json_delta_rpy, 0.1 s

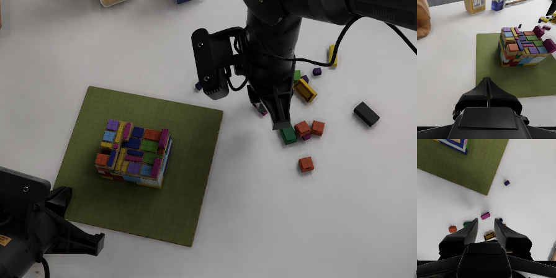R 328 -150 43, 0 -1 -100, 99 -12 0, 34. L 271 132 13, 62 -40 -68, -54 -84 0, 0. Camera 8 -3 688, 39 -9 -92, -27 -96 -2

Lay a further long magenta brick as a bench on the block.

{"right": {"position": {"x": 0.2, "y": 0.0, "z": 0.5}, "rotation": {"roll": -0.1, "pitch": 0.1, "yaw": -4.0}, "grip": 0.35}}
